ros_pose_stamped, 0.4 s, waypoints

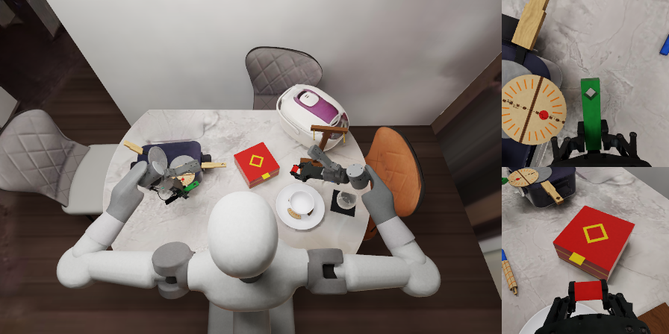R 414 -189 215, 39 75 -54, 89 -46 0, 30. L 353 285 148, 19 -25 -95, -87 -49 -4, 20. Camera -95 -10 1202, 47 1 -88, 0 -100 -1
right_pose: {position: {x: 0.4143, y: -0.1894, z: 0.2152}, orientation: {x: -0.749, y: -0.455, z: -0.411, w: 0.251}}
right_gripper: {position: 0.0297}
left_pose: {position: {x: 0.3532, y: 0.2848, z: 0.1479}, orientation: {x: 0.852, y: -0.499, z: 0.147, w: 0.060}}
left_gripper: {position: 0.0202}

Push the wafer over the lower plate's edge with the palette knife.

right_pose: {position: {x: 0.4154, y: -0.1947, z: 0.2153}, orientation: {x: -0.752, y: -0.455, z: -0.408, w: 0.248}}
right_gripper: {position: 0.0179}
left_pose: {position: {x: 0.3052, y: 0.2843, z: 0.0638}, orientation: {x: 0.778, y: -0.628, z: 0.029, w: 0.022}}
left_gripper: {position: 0.0067}
